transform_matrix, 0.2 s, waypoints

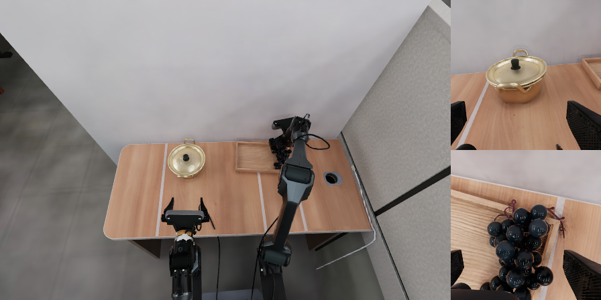R 470 -253 78, 24 7 -97, 21 -98 -2, 100. L 180 155 145, 96 4 -26, 1 -100 -9, 100. Camera -139 18 981, 55 -1 -84, -1 -100 0
right matrix: 0.948 0.213 0.236 0.470 0.201 -0.977 0.072 -0.253 0.246 -0.021 -0.969 0.078; gripper: 0.100
left matrix: 0.263 0.014 0.965 0.180 -0.088 -0.995 0.038 0.155 0.961 -0.094 -0.261 0.145; gripper: 0.100

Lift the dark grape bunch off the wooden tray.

right matrix: 0.957 0.212 0.200 0.476 0.203 -0.977 0.064 -0.251 0.209 -0.020 -0.978 0.054
